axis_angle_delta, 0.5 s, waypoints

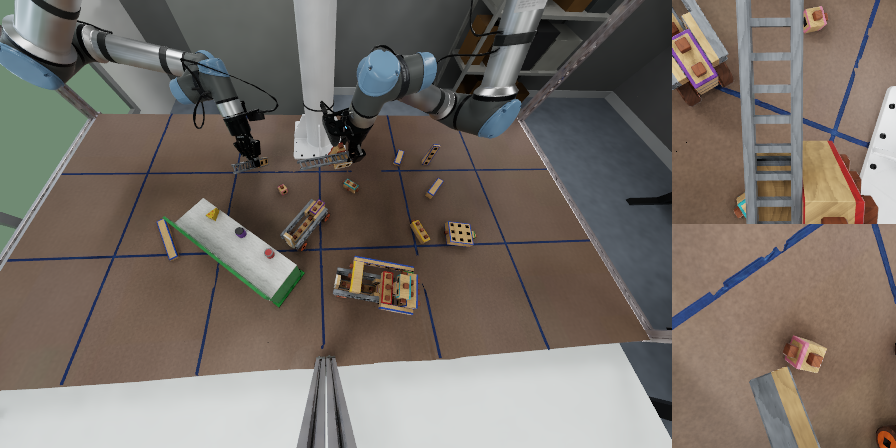R 285 -254 161, 48 21 -85, 45 78 44, 23. L 335 93 268, -24 -12 -96, -91 -33 26, 63. Camera 857 1 809, -41 7 -91, 6 100 5

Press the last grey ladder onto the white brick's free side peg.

right position: -0.5 -1.4 -0.7; rotation: -0.83 0.56 0.06 7.0; gripper: 0.0
left position: 0.8 3.8 -0.4; rotation: 0.35 -0.94 0.01 2.4; gripper: 2.3
